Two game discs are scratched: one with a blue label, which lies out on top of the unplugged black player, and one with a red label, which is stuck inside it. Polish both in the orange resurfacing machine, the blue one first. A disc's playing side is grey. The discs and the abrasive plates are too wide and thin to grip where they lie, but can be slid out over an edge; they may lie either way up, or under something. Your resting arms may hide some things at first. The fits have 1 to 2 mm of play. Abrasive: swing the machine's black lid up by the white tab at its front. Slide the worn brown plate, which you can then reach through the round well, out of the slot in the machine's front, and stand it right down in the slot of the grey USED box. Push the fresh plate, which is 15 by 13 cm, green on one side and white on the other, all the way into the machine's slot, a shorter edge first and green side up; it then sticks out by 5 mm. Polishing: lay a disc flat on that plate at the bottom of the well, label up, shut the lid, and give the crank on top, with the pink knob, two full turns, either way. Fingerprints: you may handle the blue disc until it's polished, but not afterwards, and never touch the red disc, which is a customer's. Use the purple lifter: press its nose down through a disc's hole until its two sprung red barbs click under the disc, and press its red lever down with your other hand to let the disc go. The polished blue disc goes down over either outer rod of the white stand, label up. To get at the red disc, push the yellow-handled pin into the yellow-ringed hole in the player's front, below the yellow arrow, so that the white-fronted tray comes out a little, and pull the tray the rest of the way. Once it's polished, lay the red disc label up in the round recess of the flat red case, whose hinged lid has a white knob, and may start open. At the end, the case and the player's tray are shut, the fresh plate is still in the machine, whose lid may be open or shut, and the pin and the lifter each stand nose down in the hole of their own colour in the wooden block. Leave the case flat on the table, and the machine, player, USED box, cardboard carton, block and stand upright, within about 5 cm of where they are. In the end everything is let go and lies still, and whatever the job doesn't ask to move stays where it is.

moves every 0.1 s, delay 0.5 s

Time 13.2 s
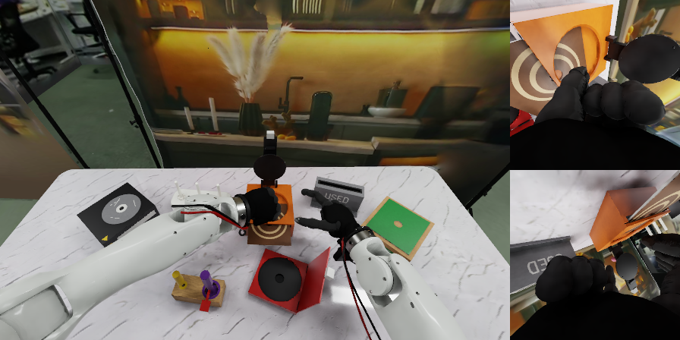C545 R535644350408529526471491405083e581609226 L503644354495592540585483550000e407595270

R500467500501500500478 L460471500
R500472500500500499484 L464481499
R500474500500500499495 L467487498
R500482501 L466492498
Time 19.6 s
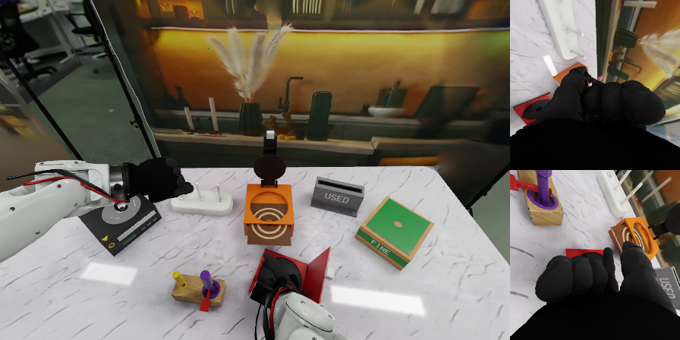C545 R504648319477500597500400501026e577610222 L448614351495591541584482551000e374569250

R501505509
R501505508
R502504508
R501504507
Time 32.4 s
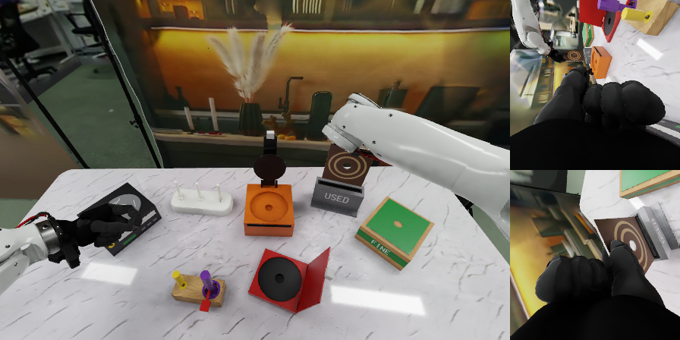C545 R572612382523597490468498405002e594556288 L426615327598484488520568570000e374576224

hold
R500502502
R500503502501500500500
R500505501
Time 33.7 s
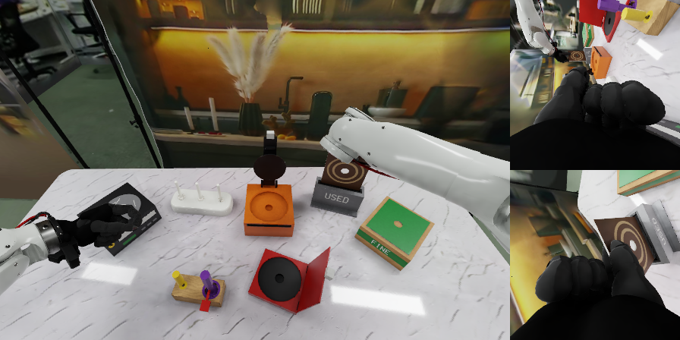C545 R572619383524597492469500405002e593559288 L426615327598484488520568570000e374576224

R500514500
R500514500
R500511500
R500507500
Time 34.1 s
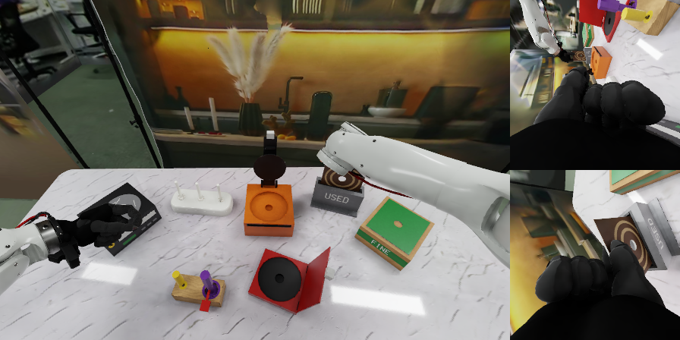C545 R572628382524597492469500405002e591562288 L426615327598484488520568570000e374576224

R500507500
R500507500
R500508499
R500508500
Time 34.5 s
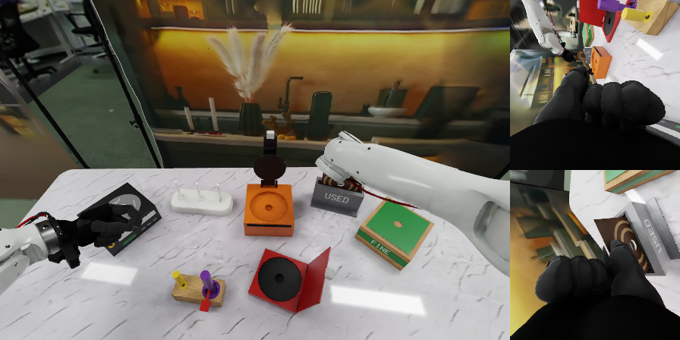C545 R572633382524597492469500405002e590564288 L426615327598484488520568570000e374576224

R499505500
R499502500
hold
hold
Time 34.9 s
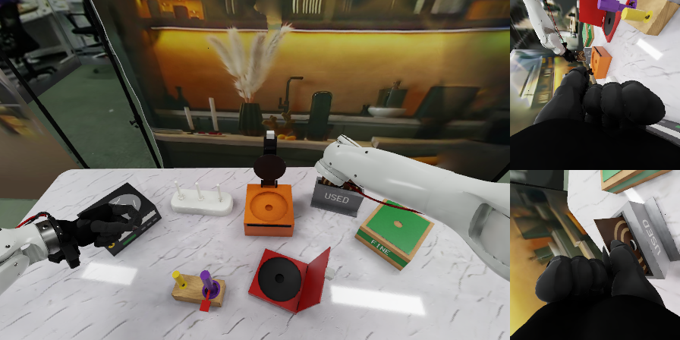C545 R572636382524597492469500405002e589565288 L426615327598484488520568570000e374576224

hold
R500500500500500499514
R500500500500500500513
R500500499500501500507
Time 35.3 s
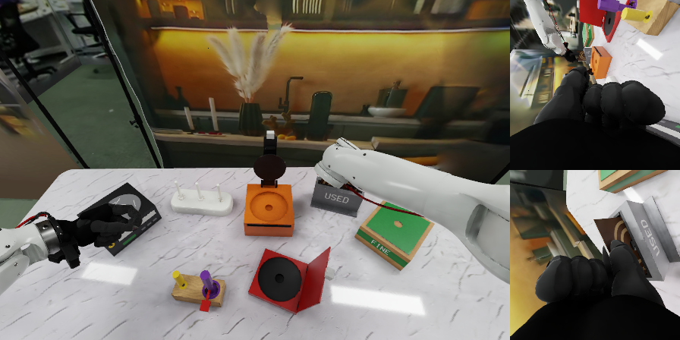C545 R572637383524597492469500405002e589566289 L426615327598484488520568570000e374576224

hold
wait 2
R500500500500500500514
R500500500500500500514
R500500500500500500507
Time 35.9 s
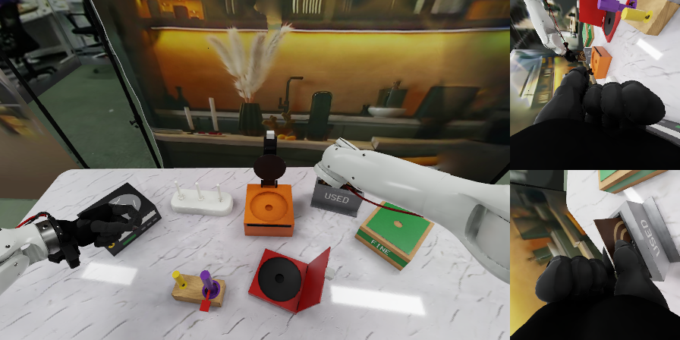C545 R572637382525597492468500405010e589566289 L426615327598484488520568570000e374576224

hold
hold
hold
R497485501
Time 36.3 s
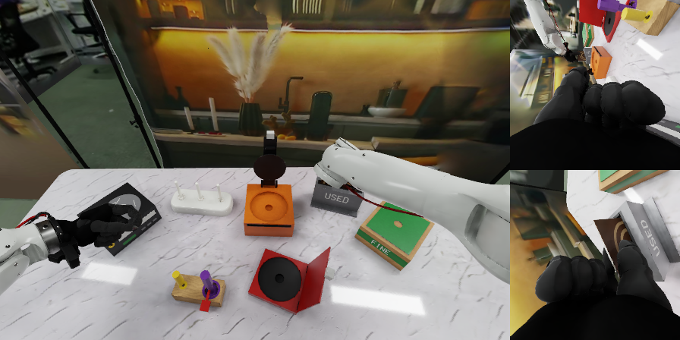C545 R572637382525597492468500405022e589566289 L426615327598484488520568570000e374576224

R495471502
R496466504502500503500
R499469503502501505500
R504480501503504510500
R506488502504505514500
R510494500504506517500
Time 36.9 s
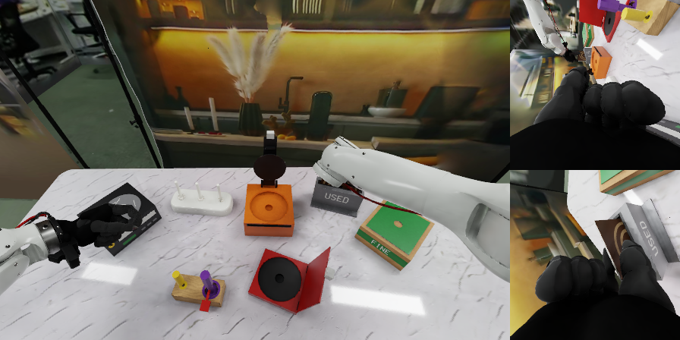C545 R571633382525596491468499405023e590564288 L426615327598484488520568570000e374576224

R511498498504506518500
R512499498504506518500
R511500498504506518500
R512500498504507517500
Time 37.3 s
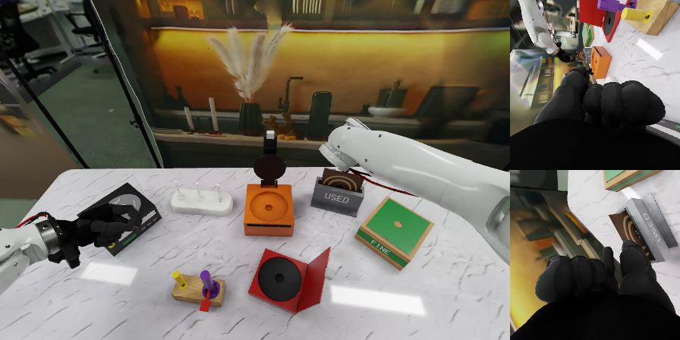C545 R571624383511599494465498406023e594561286 L426615327598484488520568570000e374576224

R512500498504507517500
R512500498504507518500
R513500498504507517500
R513500497504508517500
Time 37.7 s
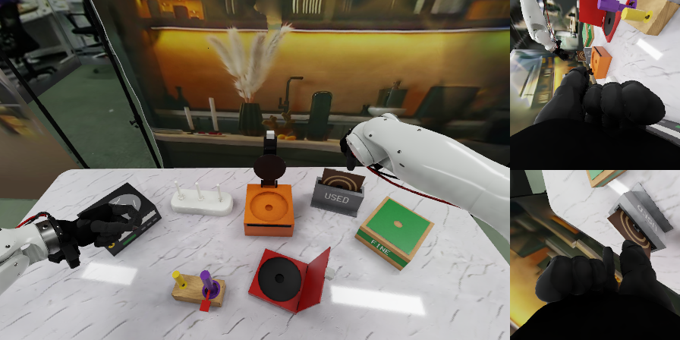C545 R574623383483599500458493409023e601562279 L426615327598484488520568570000e374576224

R513501497503508517500
R513502497503508516500
R513502497503509516500
R513502496503510516500
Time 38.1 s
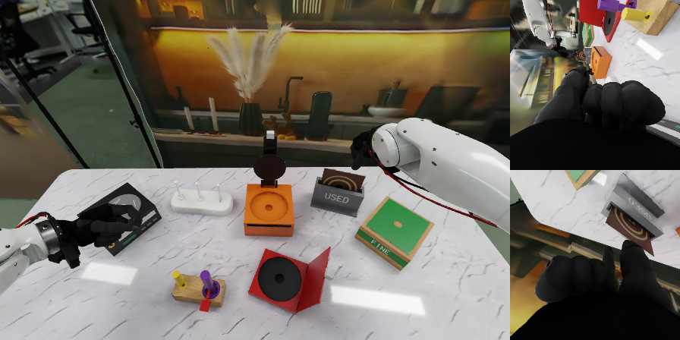C545 R578623382459591508453486413023e605564273 L426615327598484488520568570000e374576224

R513502496503510516500
R512502495503510516495
R512503495503510516495
R512503495502510515495
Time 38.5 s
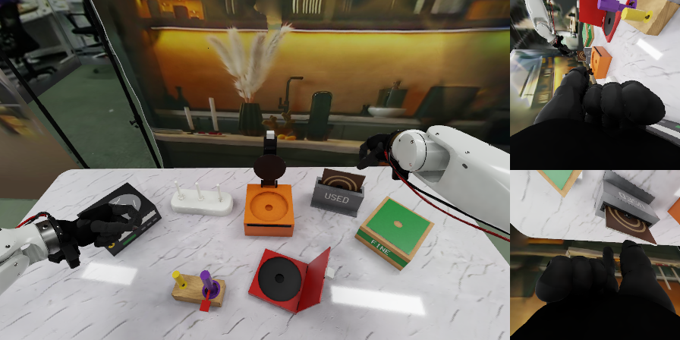C545 R581623381438577518448477418023e609566267 L426615327598484488520568570000e374576224

R512504495502511515500
R512503495502511515500
R511504494502511515500
R511503494502511515495
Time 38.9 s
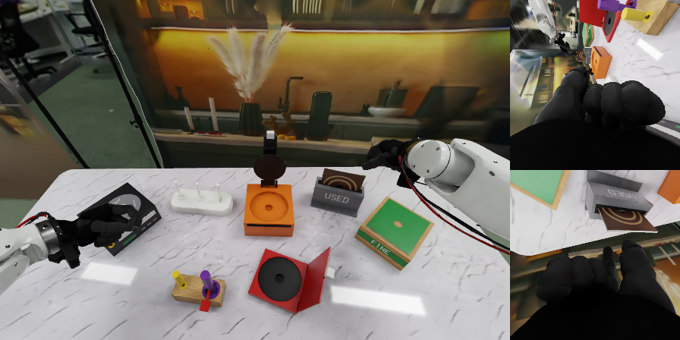C545 R584623380425558531443467424022e611568261 L426615327598484488520568570000e374576224

R510504494502511515495
R510504494502512514500
R509504493501511514500
R508504493500511514500
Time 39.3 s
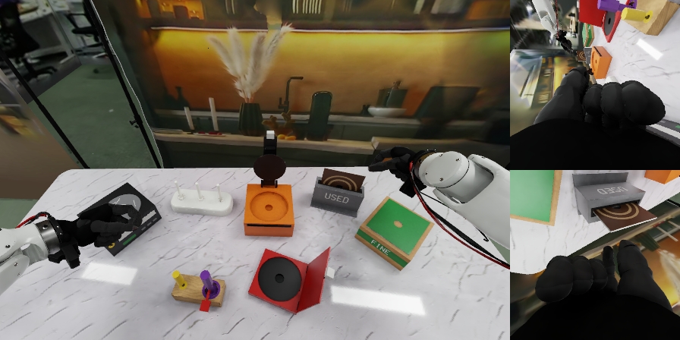C545 R588623379420538545441456432018e612569256 L426615327598484488520568570000e374576224

R509504494500512514500
R508505493499512513495
R509506492498512512495
R508506492497512512496
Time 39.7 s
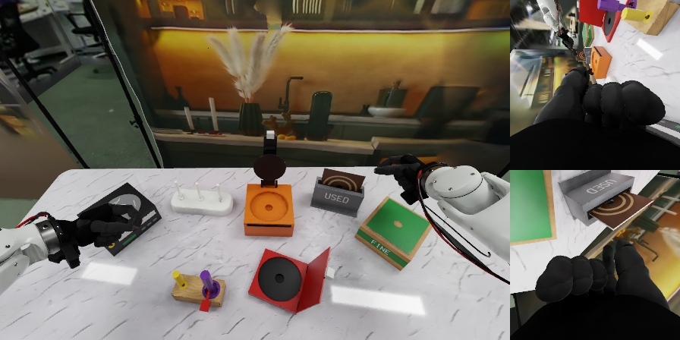C545 R591624377422519559442444441012e613571251 L426615327598484488520568570000e374576224

R508506492496512512500
R508506492496512512500
R508507492496513511500
R507508492494513511500
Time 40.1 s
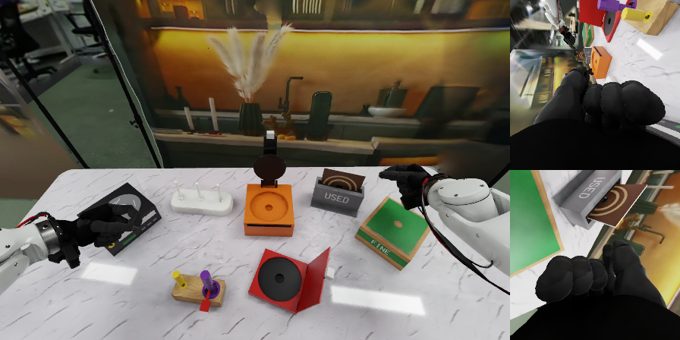C545 R594626375432504573445432452003e614573248 L426615327598484488520568570000e374576224

R505508491493512511500
R506507492493512510500
R506508492493513510500
R506508491492513510500
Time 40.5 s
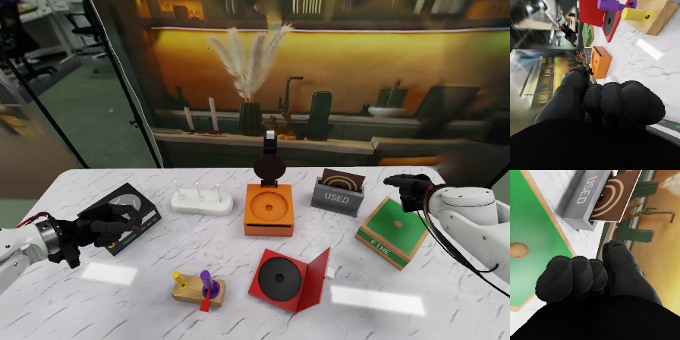C545 R598628372447498584450420467000e614574245 L426615327598484488520568570000e374576224

R506509490491512510500
R507508491490512510500
R507509491490513510500
R507508492490513510500
